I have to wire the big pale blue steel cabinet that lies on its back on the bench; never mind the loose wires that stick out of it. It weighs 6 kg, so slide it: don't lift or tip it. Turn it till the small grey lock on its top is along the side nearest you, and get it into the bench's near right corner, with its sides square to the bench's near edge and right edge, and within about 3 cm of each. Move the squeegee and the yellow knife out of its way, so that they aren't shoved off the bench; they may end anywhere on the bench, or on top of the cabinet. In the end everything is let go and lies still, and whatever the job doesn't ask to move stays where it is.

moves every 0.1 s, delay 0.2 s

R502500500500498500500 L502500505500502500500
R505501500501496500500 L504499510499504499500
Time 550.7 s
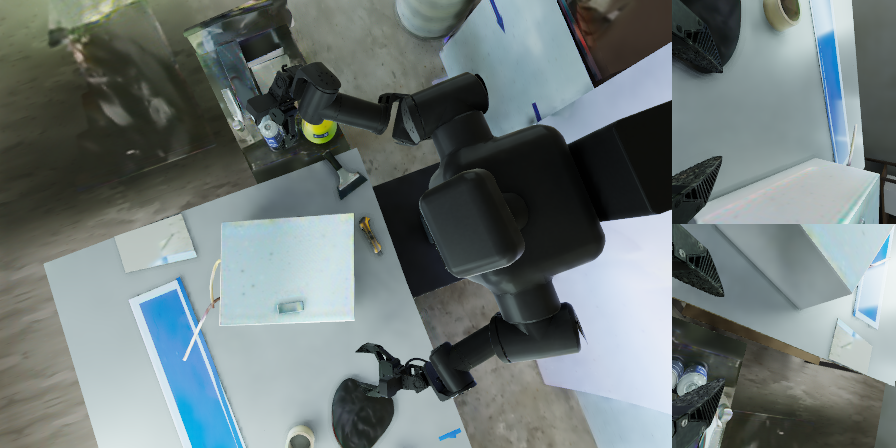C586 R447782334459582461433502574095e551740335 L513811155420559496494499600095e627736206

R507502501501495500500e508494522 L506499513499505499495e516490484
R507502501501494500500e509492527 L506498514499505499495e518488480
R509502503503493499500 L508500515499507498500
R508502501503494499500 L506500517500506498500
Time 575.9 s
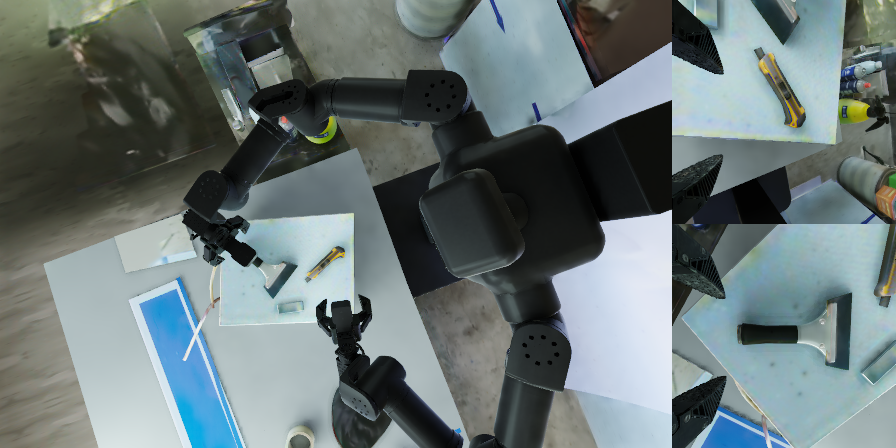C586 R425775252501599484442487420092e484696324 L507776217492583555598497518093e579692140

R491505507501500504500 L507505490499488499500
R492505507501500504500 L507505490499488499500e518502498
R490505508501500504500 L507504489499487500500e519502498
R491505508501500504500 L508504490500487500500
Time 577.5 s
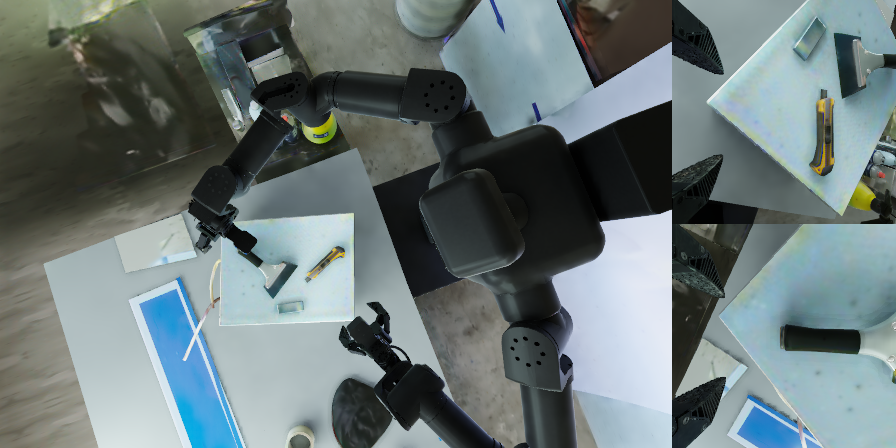C586 R413780261481597487445479419093e485697329 L514782203465586537572499570093e598688138

R496502503 L502501496499495500500
R497502503500500502500 L502501496500495500500
R496502503 L503502496500496500500
R497502503501500501500 L502502496500496500500
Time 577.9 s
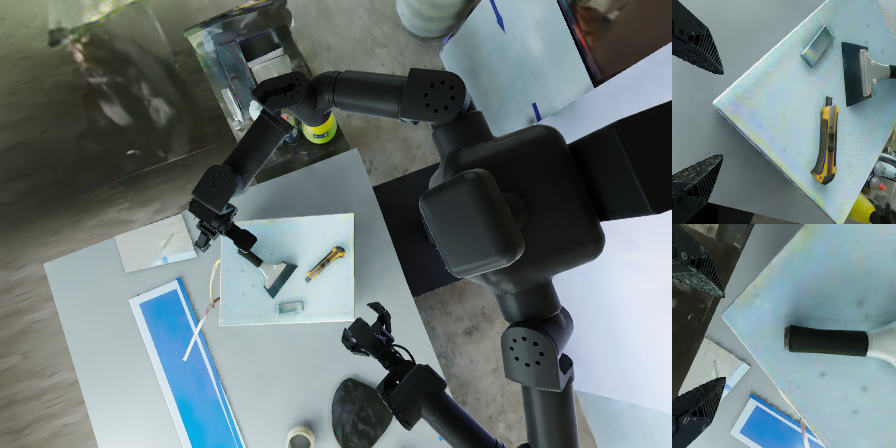C586 R411781262479597487446477419093e485697329 L515783202463586534567500574093e599688138

R496502504501501502500 L502501497500495500500
R497501502 L501501497500496500500
R499501501 L501501497500497500500
R497502502500500501500 L501501496499496500500
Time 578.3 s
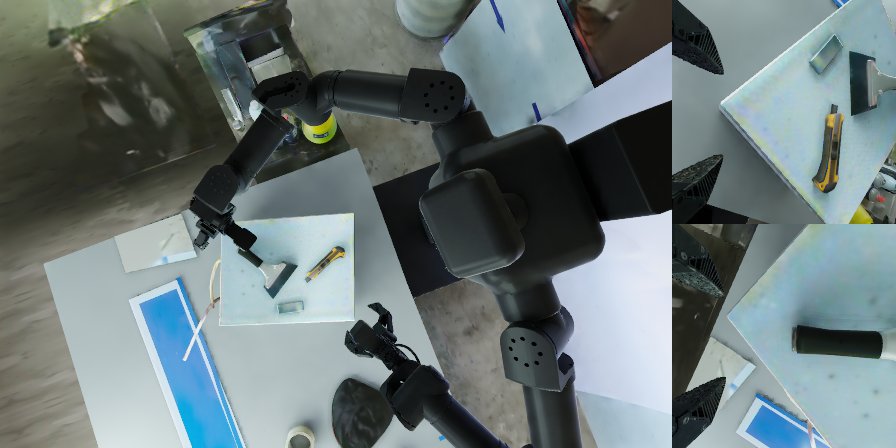C586 R410782263476596488446477419093e486697329 L516783200460586532562500578093e600687138

R496502503 L502501495499495500500
R498502503 L501500498
R499501502
hold
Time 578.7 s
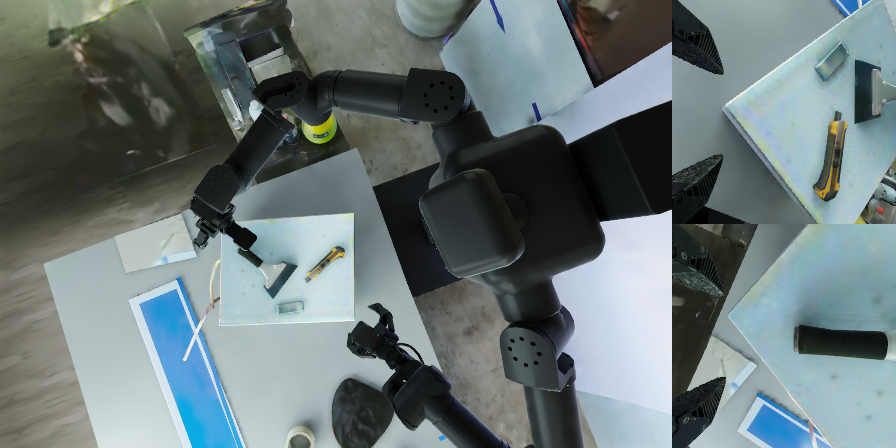C586 R409782264476596488446476419093e486697330 L517784199459587529558501581093e601687138

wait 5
R500506500 L498505502
R501512499 L496509503
R502515499 L495511504
R503515498 L496512504
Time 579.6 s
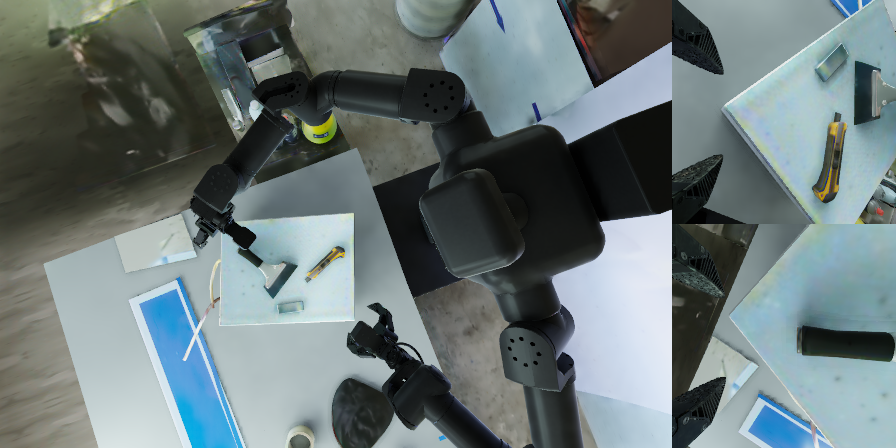C586 R409784265475596488446476419093e486698329 L516785199459586529558501581093e600688138

R502512499 L497510503
R502513498 L497510503
R501514498 L495511503
R502515498 L495512504
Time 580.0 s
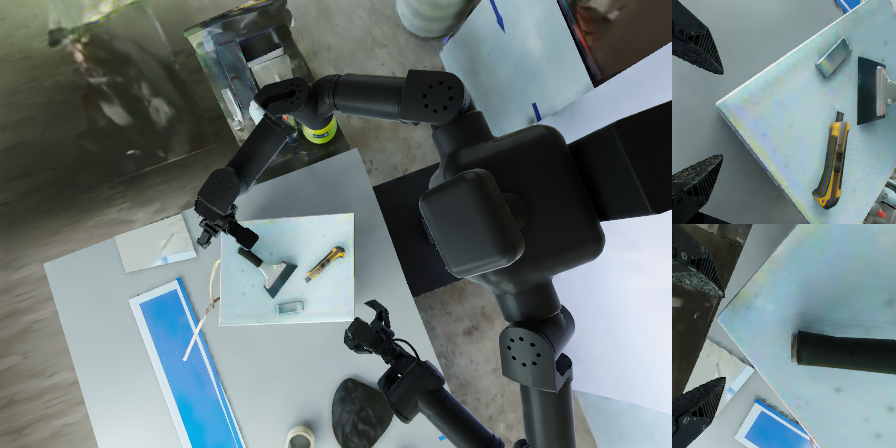C586 R409790264475596488446476419093e486700327 L514789201459586529558501581093e597692139

R503515499 L496512503
R502512499 L497510503
R502513499 L497510503
R502514498 L496511503
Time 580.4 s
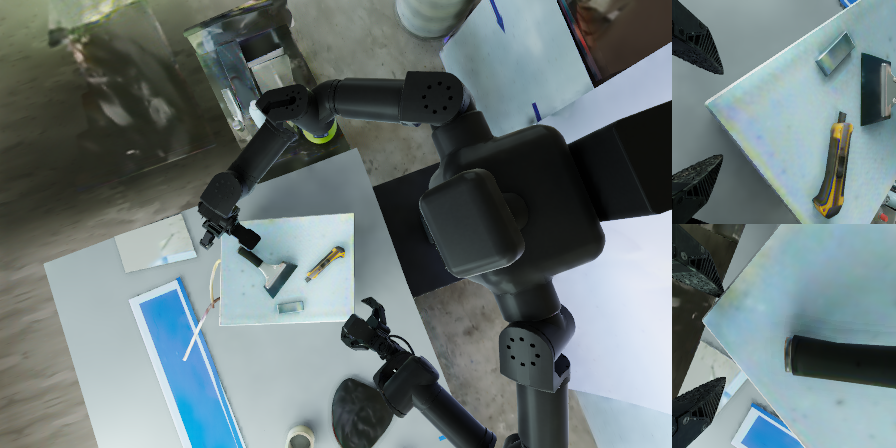C586 R410795264475596488446476419093e487702324 L512793202459586529558500581093e595695140

R503516498500499500500 L496513503
R502515498 L496513503
R502512499 L497510503
R506505494 L499504506
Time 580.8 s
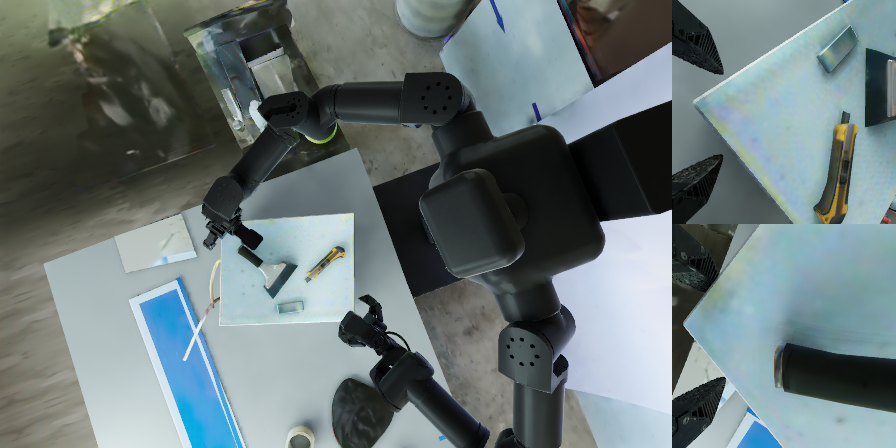C586 R410801264475596487447476419093e488703322 L510797204459586529558501581093e592698141

R509499490 L500500508
R508498491 L501499508
R504499495 L501499506
R504499495 L502499506
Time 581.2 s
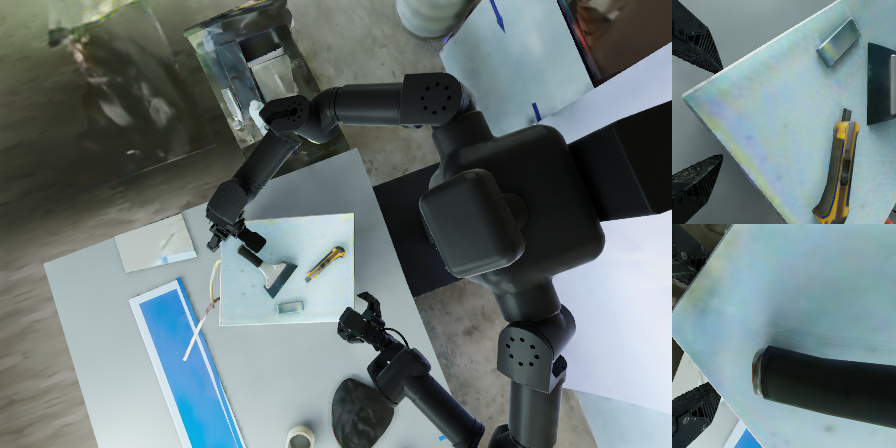C586 R412802262475596488446476419093e488704321 L510798206459587528558501582093e591700142

R504498494500498500500 L505499509501499500500
R505498492500497500500 L507499512501498500500
R506498491499496500500 L510498516502498499500
R506497490499495499500 L513498520502498499500
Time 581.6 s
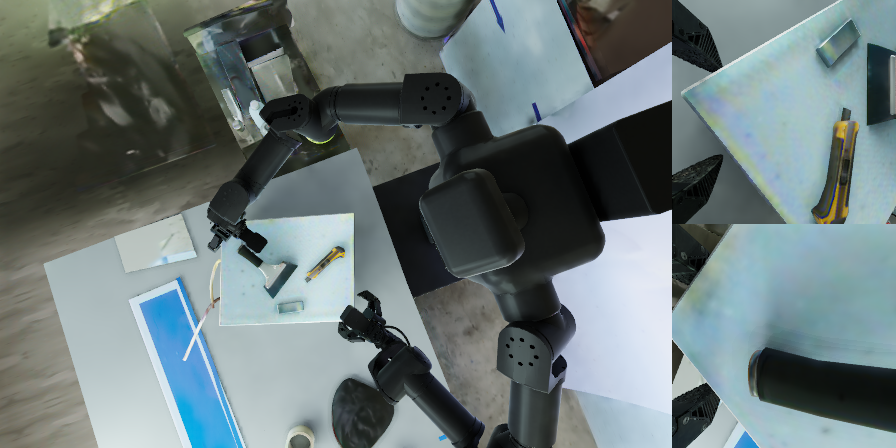C586 R412802262475596489447477418093e488704322 L510798206457587525556503583093e591701142

R506498490499495499500 L512498519503499499500
R506498490499496500500 L513498521504499499500
R507498489499495500500 L514498523503498499500
R508497488499494499500 L516498525503498498500
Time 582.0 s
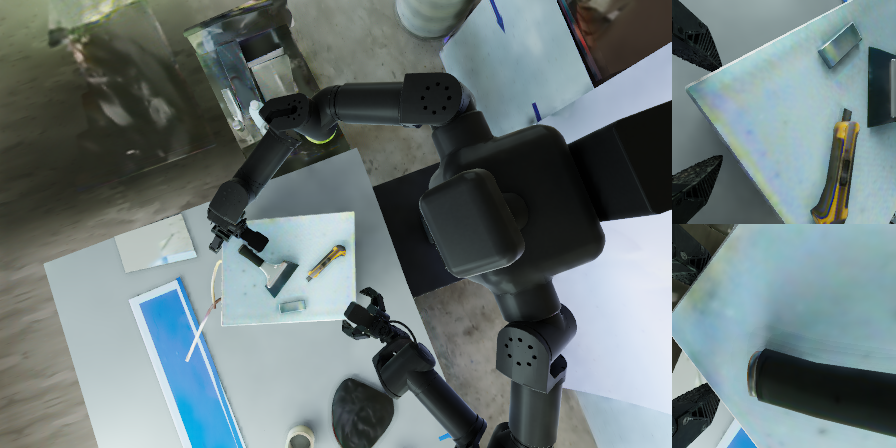C586 R413802262475596488451477416093e488704322 L512797208455587523551504586094e592702143

R509497487499494499500 L515498526504498498500
R508497487498494499500 L515497527504498498500e504512506
R509497486498494499500 L515497528503498498500e503513507
R508497487498494499500 L514497527503498498500
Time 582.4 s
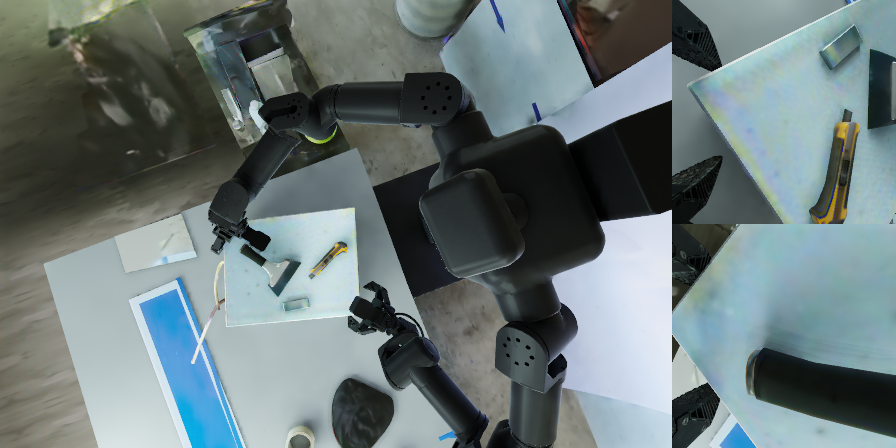C586 R414801261476596487455477414094e488703322 L516797212455587519546504589095e593704144

R508497486499494500500 L514497527503499496500
R508496485499494500500 L514497527502498494500
R508496484498494499500 L514497527501498493500
R508496484498494499500 L510497524502499495500
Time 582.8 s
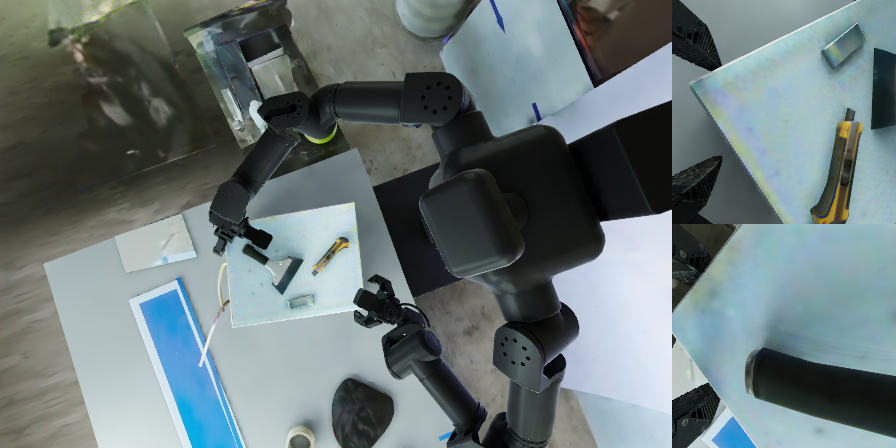C586 R415801260476596486460478411094e487703323 L520797216458589515541504591095e592708146

R508496484498495499500 L508497522502498495500
R509496482498494499500 L509497522501497494500
R509496482498494499500 L509497522501498495500
R509496481497494500500e501503497 L508496523503499497500
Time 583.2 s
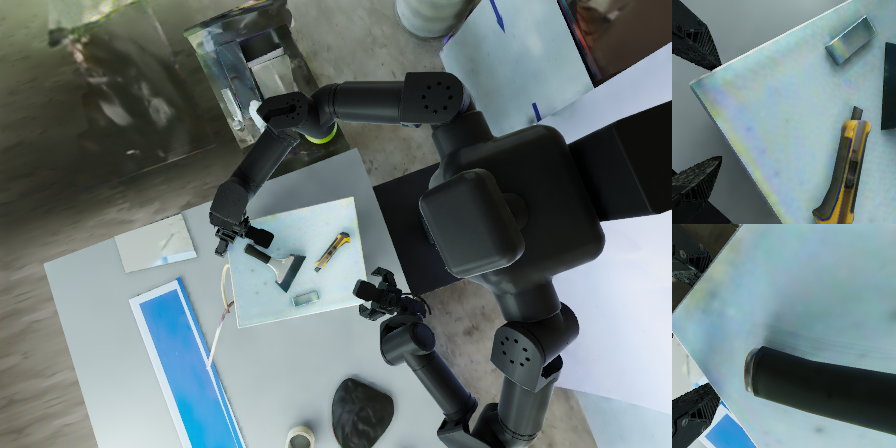C586 R416801259478596486465478409094e487702322 L525797221465593510536503593095e589713150

R509495480497493500500e501503496 L508496523504499499500
R511495479497493499500 L510496524504499499500
R511495478497493498500 L511495525504500499500
R511496479497494498500 L510494525506502500500
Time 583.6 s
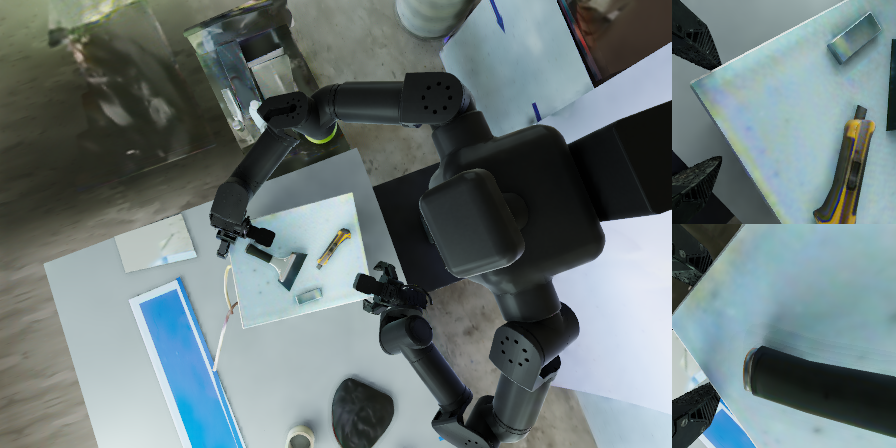C586 R417800258478596484470478407095e487703322 L527797225466594509532503595095e588715152

R510496479497495499500 L508493523508504500500
R510495479497495499500 L507493520508505500500
R511495479497495499500 L505494515506503501500
R511496479497495499500 L505494515506504501500e507500500
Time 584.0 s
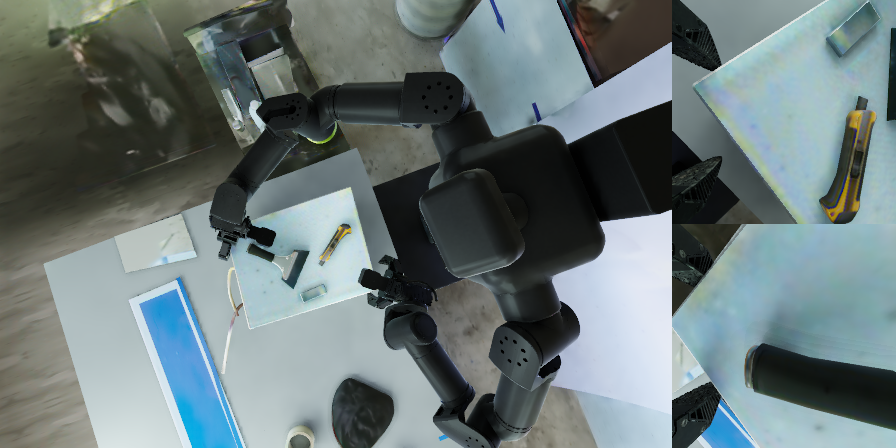C586 R418800257479596484474478406094e487702321 L530796229467593515535497594096e589716152

R511496478497494499500 L506493516507505501500
R511495478497494499500 L506493517507504501500
R511496479497495499500 L504493515506503501500
R510496480497496499500 L503493514506503501500
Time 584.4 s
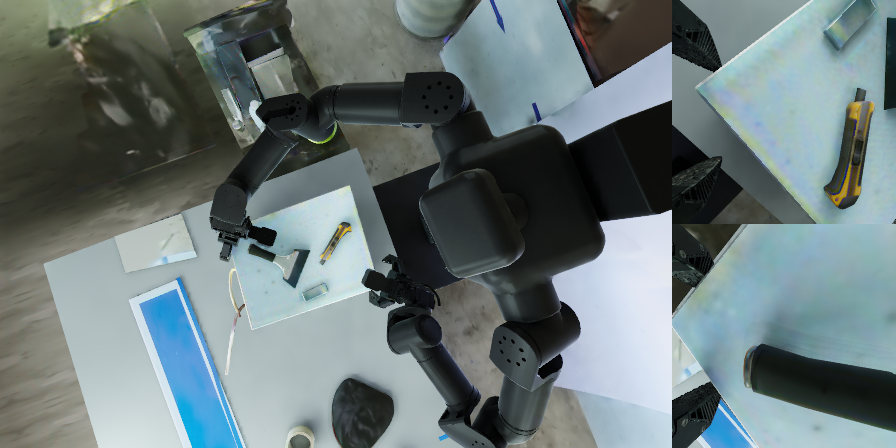C586 R418800256479596483477478405094e487702321 L532795231467592521540493592096e592714151

R510496480497496498500 L503493514506504501500
R511496479497495498500 L504493514506504501500
R511496479497495499500 L504493514506504501500
R511496480497496499500 L503493514506503501500
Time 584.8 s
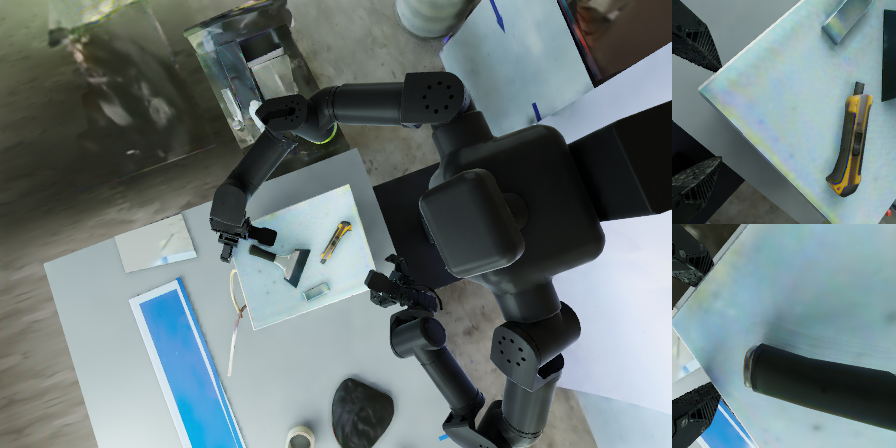C586 R419800255480596483478479405095e486702320 L533795233467591526543490590096e594713149

R511495479497495499500 L501492513507505501500
R512495478497495499500 L499491514509507501500
R513495478497494498500 L500491514509506502500
R514496478497495498500 L499492512507504502500
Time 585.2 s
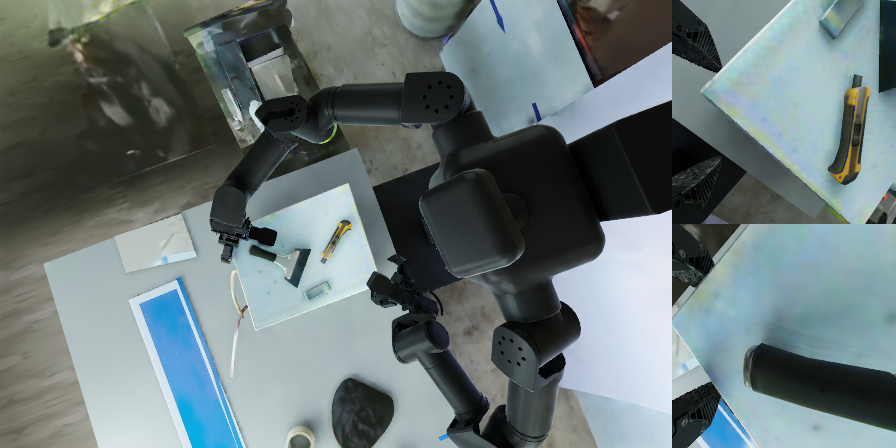C586 R419800255479596483480479404095e486701320 L535794234469589534549484586096e596710148

R514496477497495498500 L500492513506503502500
R514496477497495498500 L500492513507503502500
R514496477497494498500 L501491514507503502500
R514496478496495498500 L500492513505502501500
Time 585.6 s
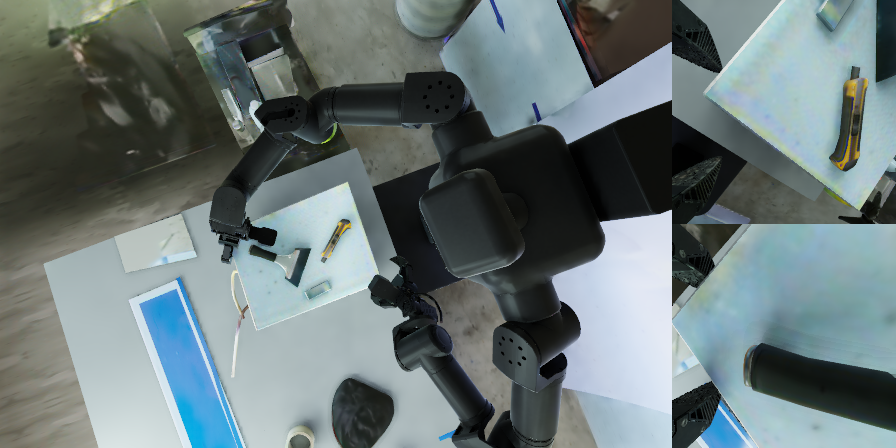C586 R419799254480596483481479404095e486701319 L536793235469586540553480582096e597707146

R514496478496496498500 L498493512504501501500
R513496479497496498500 L497493510503501501500
R513496479497496498500 L497493510503501501500
R513496479497496498500 L497493510503501501500
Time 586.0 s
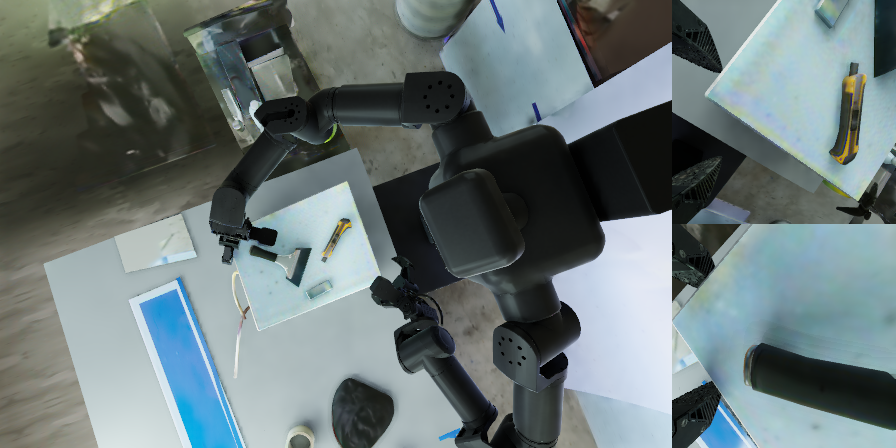C586 R419799254480596483483479404094e486701319 L537793235470585542554479581096e598706145

R513496480497496498500 L497493510503501502500
R513496480497496498500 L496493510503501502500
R513496479497496498500 L496493510503500501500
R513496479497496498500 L497493510503500501500
R513496480497496498500 L496493510503501501500
R512496480497497498500 L496493510503501502500
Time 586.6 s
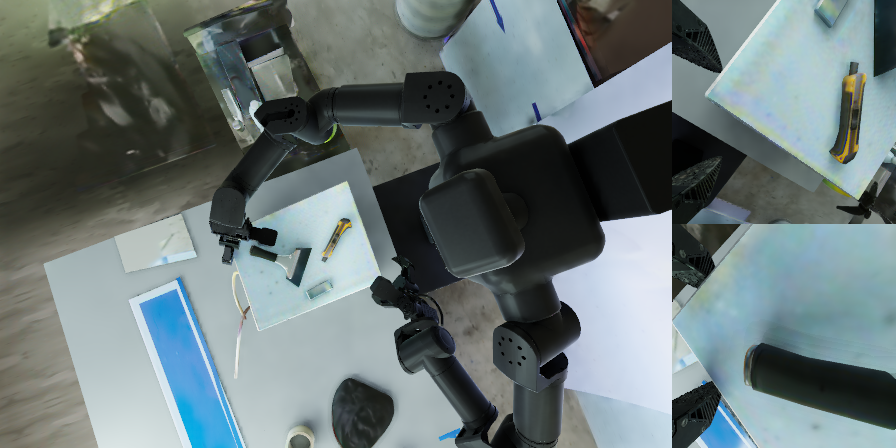C586 R419799254480596483483479404094e486701319 L537793236470585542554479581096e598706145

R512496480497497499500 L496493510503501502500
R509496484497498499500 L493494506503502501500
R507496487496499498500 L491494502503503501500
R504493491496500498500 L489492498502503502500
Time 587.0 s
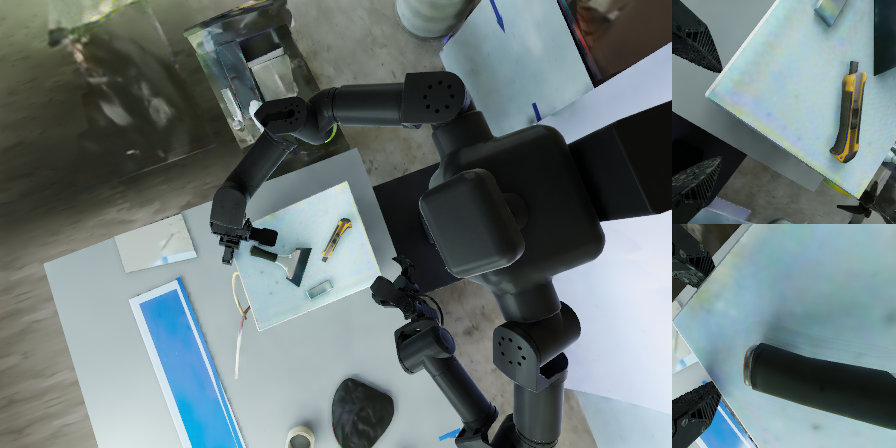C586 R419799254480596483483479404094e486701319 L537793236471585543555478580096e598706145

R501491495497502498500 L488491494501504503500
R497490499497503499500 L486491490501504503500
R496491499498502500500 L488493491500502502500
R496480501 L496486490499502501500
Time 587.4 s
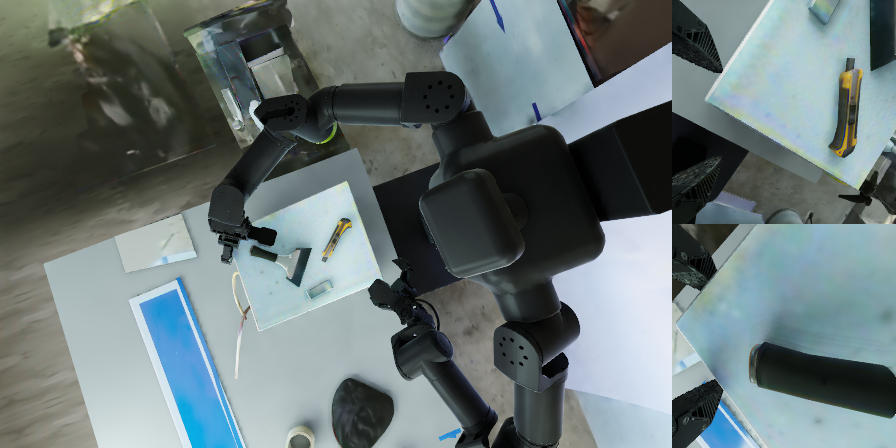C586 R419797254481596481479477405093e486700321 L535790234473584548560476576095e598703144

R495468503499502500500 L504477489
R498462504499504500500 L497476487498504502500
R506463505499505500500 L489480487496507503500
R511477504498505499500 L484488489496506503500
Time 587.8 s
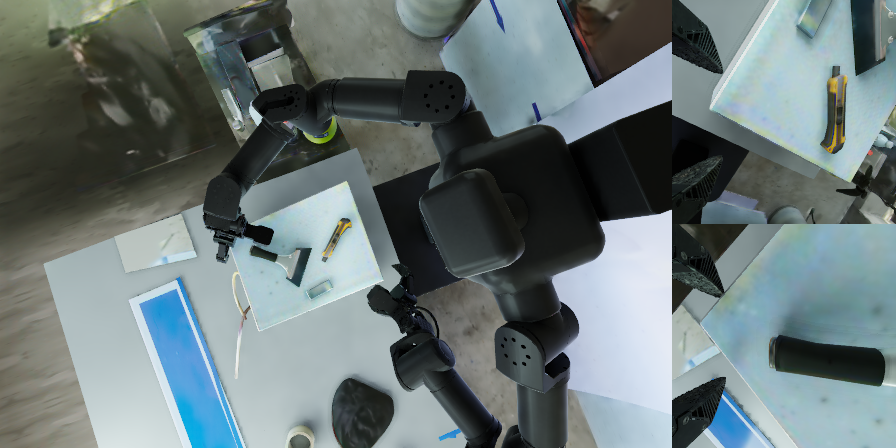C586 R419786256481596481475477406093e486698327 L534782230475584547564478574094e597699141

R512491506499505499500 L483495492497505503500
R513499507500505498500 L484500493497505502500
R514498505499504498500 L484500492496504502500
R512497506499505498500e508508514 L483499492497504502500
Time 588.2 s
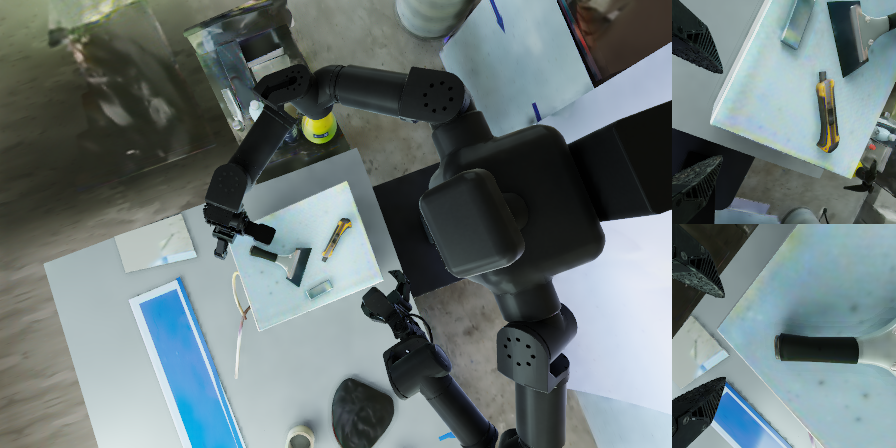C586 R423782258481597482468477408093e487698334 L530780227476586546570482569094e594697141

R512497506499505498500e508508513 L484500493497504502500
R513499505499505498500 L484501492497504502500
R514500506499505498500 L486500494497505501500
R515499506499505498500 L485501492496504501500
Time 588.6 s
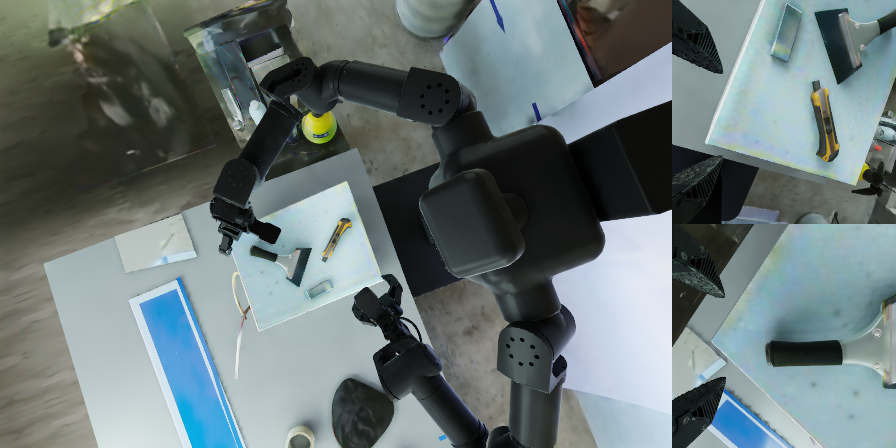C586 R427781260482597482461477411093e490700339 L524780224477587544574487566094e589699142

R515499507499505498500 L484501493497504502500
R514499506499505498500 L486501493497504502500
R514500507500506498500 L487501493497505501500
R510500505500504499500 L490501495498504500500e493505503
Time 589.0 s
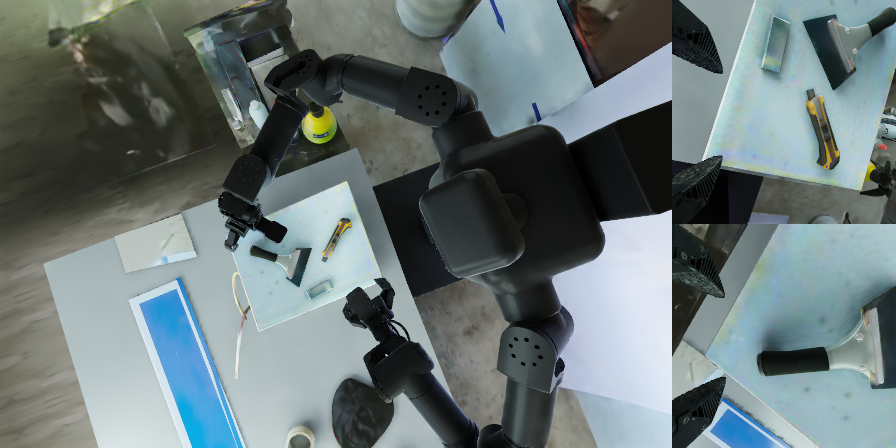C586 R433781264483597483453477415093e492701344 L518780221478588541579492561094e584699142

R511499504499503499500 L489501494497503501500e493504503
R512499506499505499500 L488501495497503501500
R514499507499505498500 L486501494497504501500
R515500506499505498500 L485502493497504502500
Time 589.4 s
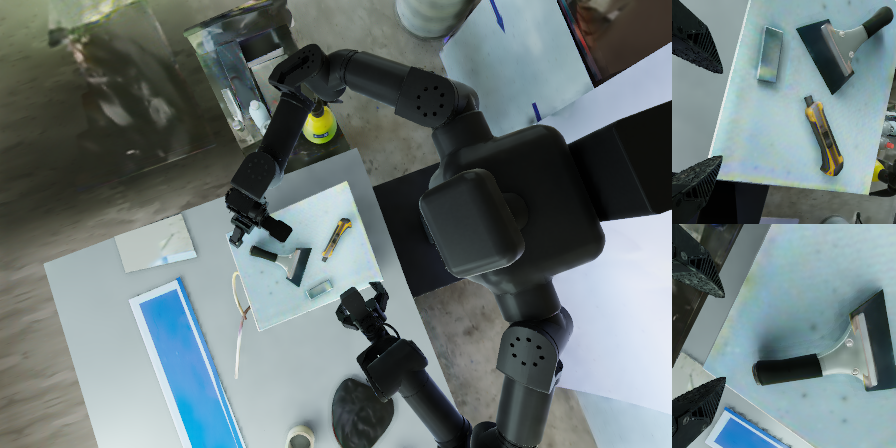C586 R437781266483597483448477418093e494702348 L514781219479590539582494557094e581700143

R513499507499506498500 L486502492497504502500
R515499506500505498500 L487501493497505501500
R510499505500504498500 L490501495498503501500
R510499504499503498500 L489501495498503501500
